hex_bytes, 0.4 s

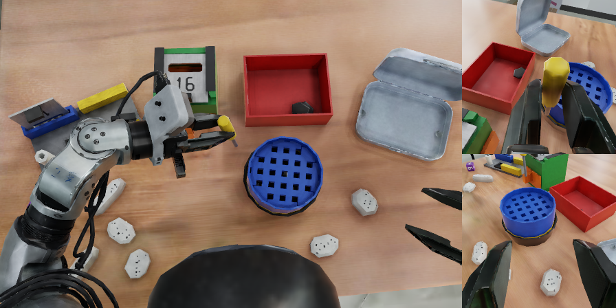R 250 515 56, -81 35 48, 52 4 85, 49. L -9 519 170, 92 31 23, 27 -9 -96, 16. Camera 689, 0 97 25, 100 0 0

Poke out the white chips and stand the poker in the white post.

80080080080080080064B79179E6FE8A781B7D6FFF
